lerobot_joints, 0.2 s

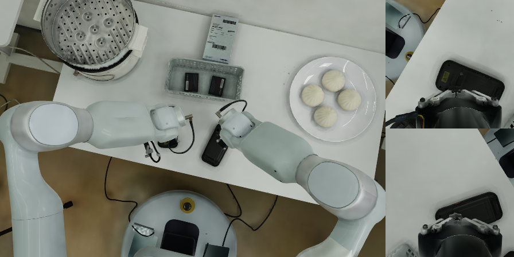R joints 36 75 -113 85 -67 39 -5, 455 -90 33, 0 0 -100, -80 60 0, 0. L joints -37 -73 115 -91 68 -37 6, 425 103 32, 0 -1 -100, 84 54 -1, 0. Camera 317 -4 1233, 12 3 -99, 22 -98 -1
{"right_j1.pos": 36.1, "right_j2.pos": 75.3, "right_j3.pos": -112.6, "right_j4.pos": 84.9, "right_j5.pos": -66.8, "right_j6.pos": 39.1, "right_j7.pos": -4.8, "right_grip.pos": 0, "left_j1.pos": -37.4, "left_j2.pos": -72.9, "left_j3.pos": 115.2, "left_j4.pos": -90.8, "left_j5.pos": 68.3, "left_j6.pos": -37.3, "left_j7.pos": 6.1, "left_grip.pos": 0}

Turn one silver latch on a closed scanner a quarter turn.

{"right_j1.pos": 35.3, "right_j2.pos": 74.7, "right_j3.pos": -112.1, "right_j4.pos": 85.0, "right_j5.pos": -54.6, "right_j6.pos": 37.9, "right_j7.pos": -13.2, "right_grip.pos": 0, "left_j1.pos": -37.6, "left_j2.pos": -73.3, "left_j3.pos": 115.8, "left_j4.pos": -90.7, "left_j5.pos": 56.5, "left_j6.pos": -35.7, "left_j7.pos": 12.9, "left_grip.pos": 0}
